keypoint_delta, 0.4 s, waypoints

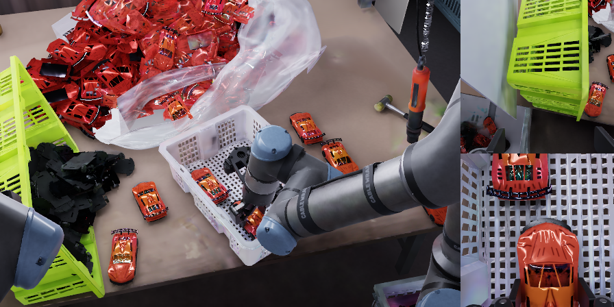R 52 1061 782, -10 99 14, 82 0 58, 58. L -384 670 475, -21 87 44, 90 0 43, 87. Camera 1095, 0 73 68, 100 0 0

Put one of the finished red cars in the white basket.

R500503500523500516477500484
